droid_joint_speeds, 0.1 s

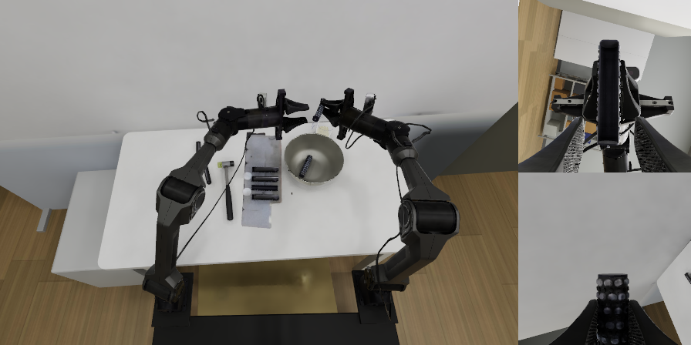R joints -3 97 -74 90 49 -3, 469 -170 332, 70 68 -22, -27 -3 -96, 20. L joints -24 124 -111 -92 57 -7, 436 -102 342, 15 -99 -6, 24 -3 97, 39. Camera -131 38 1007, 49 -1 -87, -3 -100 -1

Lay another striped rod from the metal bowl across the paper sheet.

[-0.03, 0.01, 0.01, 0.02, 0.09, -0.09, 0.86, -0.19, 0.13, -0.16, -0.10, -0.29, -0.06, 0.60]
